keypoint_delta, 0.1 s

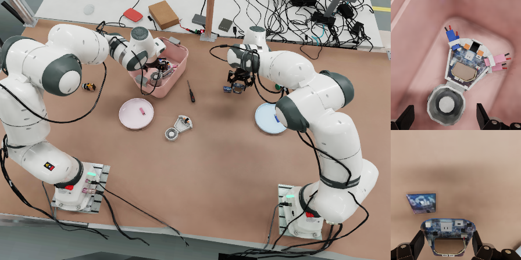R 251 1055 727, -6 98 -19, 98 2 -22, 69. L -205 1023 811, 1 97 24, 100 0 -6, 86. Camera 1122, 1 91 41, 100 -2 0

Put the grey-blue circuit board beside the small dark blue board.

R532529544545500475469496501 L497498495504500500495500501
